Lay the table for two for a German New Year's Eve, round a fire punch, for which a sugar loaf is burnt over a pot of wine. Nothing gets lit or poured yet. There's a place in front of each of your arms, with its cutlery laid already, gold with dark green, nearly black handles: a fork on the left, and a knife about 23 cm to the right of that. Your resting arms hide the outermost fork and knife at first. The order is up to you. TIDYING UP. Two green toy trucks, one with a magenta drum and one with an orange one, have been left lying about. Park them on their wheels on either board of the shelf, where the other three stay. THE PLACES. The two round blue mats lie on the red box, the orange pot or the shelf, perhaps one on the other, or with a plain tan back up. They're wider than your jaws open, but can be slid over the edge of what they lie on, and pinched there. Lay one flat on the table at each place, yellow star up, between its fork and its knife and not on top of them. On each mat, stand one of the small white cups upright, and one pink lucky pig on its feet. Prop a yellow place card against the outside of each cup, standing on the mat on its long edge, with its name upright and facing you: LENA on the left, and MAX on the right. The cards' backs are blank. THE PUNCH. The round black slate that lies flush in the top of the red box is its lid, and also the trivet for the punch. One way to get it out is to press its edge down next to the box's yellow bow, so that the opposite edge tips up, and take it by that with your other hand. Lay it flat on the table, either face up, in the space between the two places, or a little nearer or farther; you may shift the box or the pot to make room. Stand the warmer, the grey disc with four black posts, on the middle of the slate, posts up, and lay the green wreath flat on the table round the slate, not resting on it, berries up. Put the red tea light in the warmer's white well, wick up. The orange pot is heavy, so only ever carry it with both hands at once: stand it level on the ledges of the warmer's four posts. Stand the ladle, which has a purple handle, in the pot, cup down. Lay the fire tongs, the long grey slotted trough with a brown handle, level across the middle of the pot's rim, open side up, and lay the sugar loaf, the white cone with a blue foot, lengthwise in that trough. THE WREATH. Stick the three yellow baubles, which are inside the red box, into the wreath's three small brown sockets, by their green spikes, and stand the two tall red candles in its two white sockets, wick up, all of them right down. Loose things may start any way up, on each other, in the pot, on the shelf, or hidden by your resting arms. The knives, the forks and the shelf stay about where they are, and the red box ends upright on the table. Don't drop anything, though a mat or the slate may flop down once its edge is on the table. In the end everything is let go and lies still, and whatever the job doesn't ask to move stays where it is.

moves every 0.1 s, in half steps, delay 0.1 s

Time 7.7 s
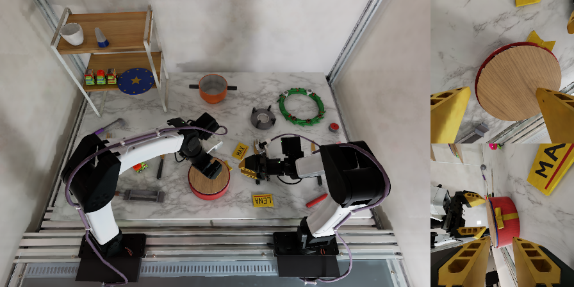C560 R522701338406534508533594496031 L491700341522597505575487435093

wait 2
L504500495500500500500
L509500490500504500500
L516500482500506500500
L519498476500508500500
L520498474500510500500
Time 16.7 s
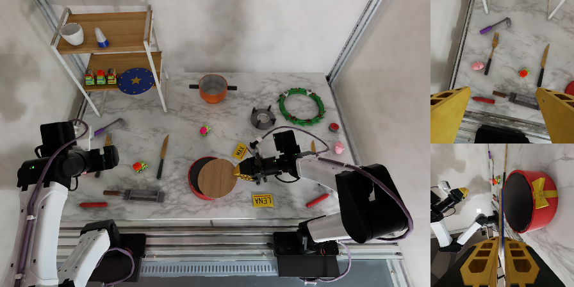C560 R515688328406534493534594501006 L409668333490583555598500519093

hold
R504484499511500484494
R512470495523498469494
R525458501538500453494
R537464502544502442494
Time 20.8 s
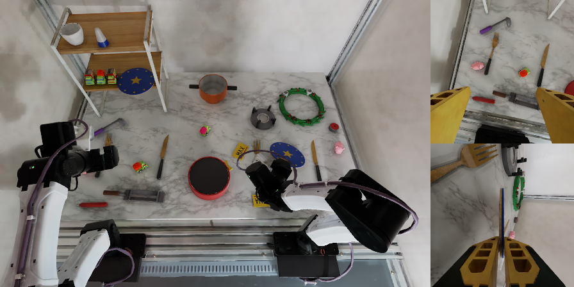C560 R564701346544542579524409535006 L409668333490583554598500519093

R508504494
R503502497
hold
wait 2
R503502497496500499516 L511526497488528497460
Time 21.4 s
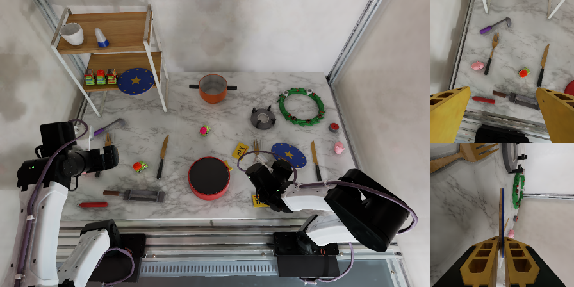C560 R564701345545542579523409535006 L409668333490583554598500519093

R503504497497502497516 L521550493475556493460
R494482486500498500513 L530572498475586485472
R478452483507494506500 L539582501483606479492
R469426477510492507500 L545578509508616471500
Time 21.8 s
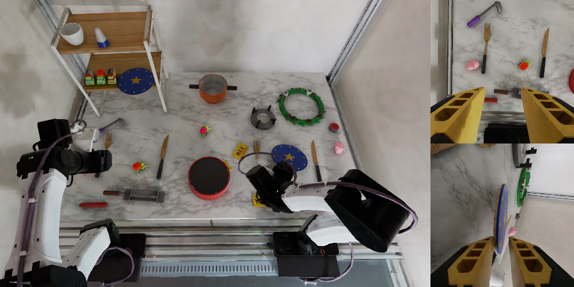C560 R566703342546545576519411541021 L409675334503589545600497499048

R472410475510492507500 L553580511526622466500
R478404483510494503500 L554578515553614461500
R487400486508498500500 L551574525574606461500
R493414496509500498500 L545564523587582464500
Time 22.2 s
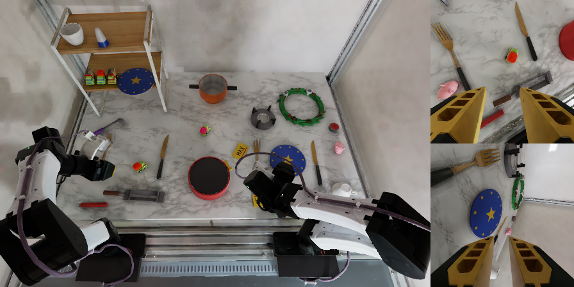C560 R561693337539546580520411542021 L412690335540584537585480452046

R491428502508502500500 L538552526594564470500
R494448507510502501500 L535534522581542477500
R491458510512502503500 L533522522567526484500
R488462513515500506500 L534512520549516487500
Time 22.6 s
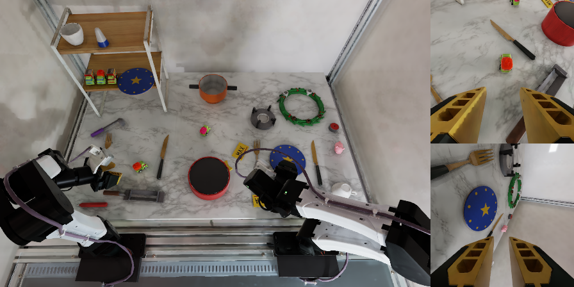C560 R562687336540547579517412544021 L416701338563563546565490425046

R485460517516500509500 L533510516535508487500
R482460518516500509500 L537510510522506488500
R482462518517500507500 L540510505514504487500
R483466516515500506500 L538506498508504486500
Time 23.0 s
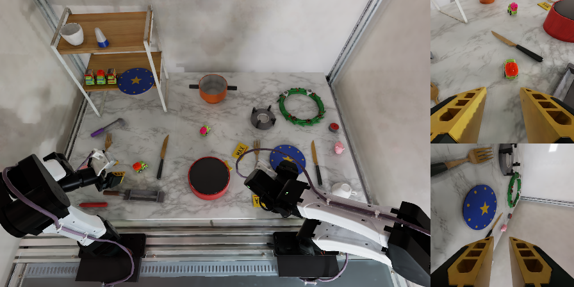C560 R562686336540546579517411543021 L417703341565555553562503421046

R488474511511500505500 L531502494504502485500
R491484508507500504500 L526500491501500484500
R492492506 L527500485499500483500
R495496505 L530502483497500482500
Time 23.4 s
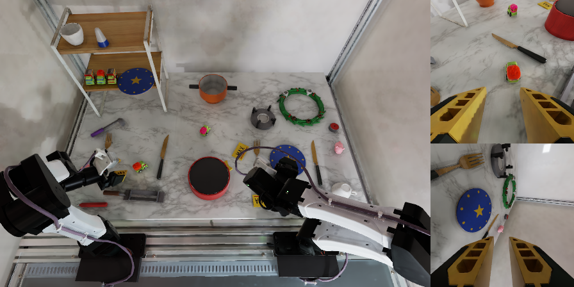C560 R561683337540543581518410539021 L418703343564554554561507421046

R495500503 L530502483497500482500
L525500486498502485500
L514498494499500489500
L507498496
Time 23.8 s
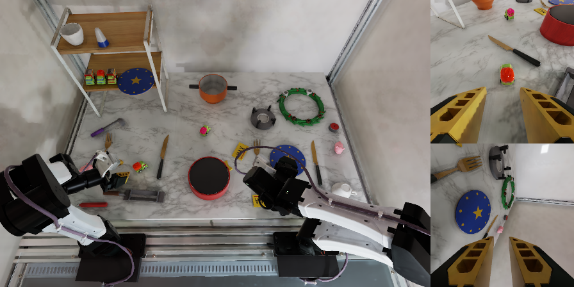C560 R560682337539542582519409538021 L421703341568551554561502421046

L505500497
hold
hold
hold
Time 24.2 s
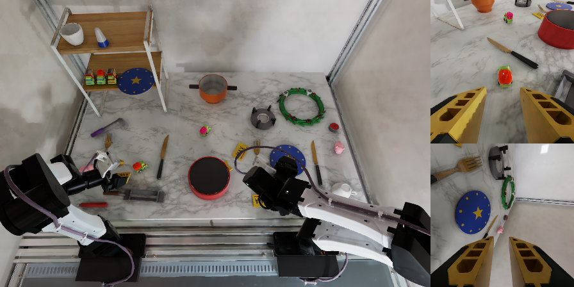C560 R560682338539542582519409538021 L422703341569549554561500421046

hold
hold
L504504514503492505500
L511508526504482507500
L518512532504480507500
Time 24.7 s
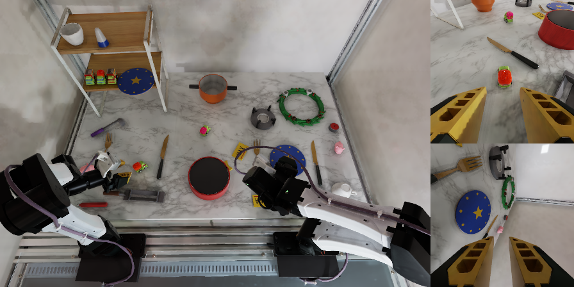C560 R560682338539542582519409538021 L424704341569549554562499422046

L510508544507478510500
L500508550507480510500
L501510548508484509500
L498510543506488508500
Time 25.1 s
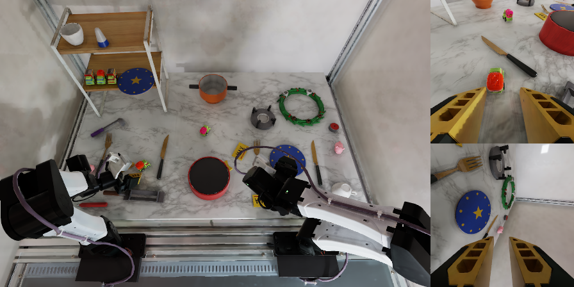C560 R560682338539542582519409538021 L431707342567549556565496424046

L498514537504492507500
L492510527504492507500
L486506521504492509500
L482502518504492509500
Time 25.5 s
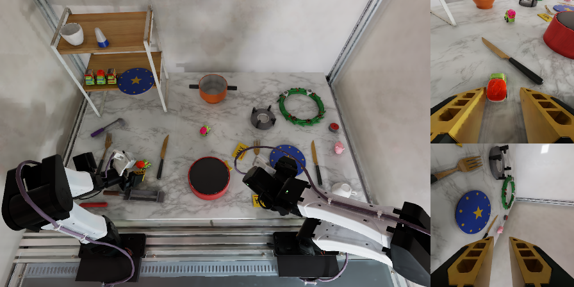C560 R560682338539542582519409538021 L433709345567548557566496425046

L483502516504494509500
L485502515504496509500
L485502515504496509500
L486502513504496509500
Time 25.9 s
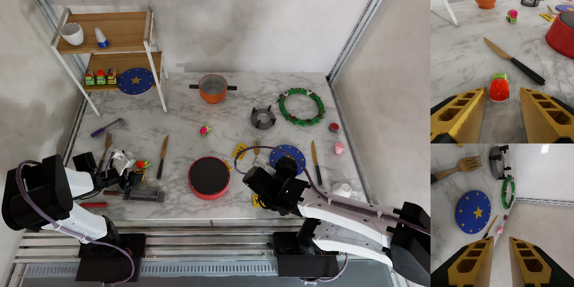C560 R560682338539542582519409538021 L432709346566549558567497426046

L489500509504496507500
L493500509
L496498505
hold
